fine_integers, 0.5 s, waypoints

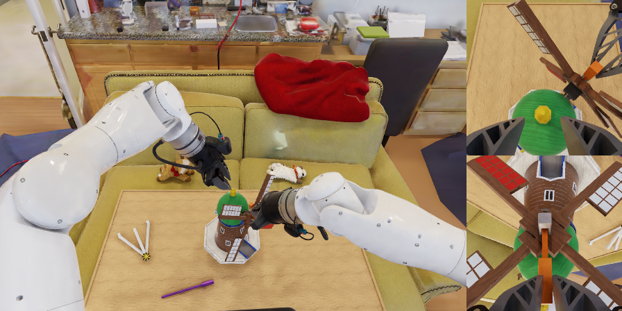R 477 -75 318, 53 41 -74, -67 73 -8, 10. L 541 -4 349, -2 -53 -85, -100 3 0, 29. Camera -36 18 979, 73 -5 -68, -5 -100 2
47664,-7514,31838,-9088,22376,2538,1029,54100,-381,34941,18677,-19342,5393,2937

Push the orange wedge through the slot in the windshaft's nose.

48225,-8342,31838,-9191,22421,2455,0,54066,-338,34937,18724,-19314,5341,2950
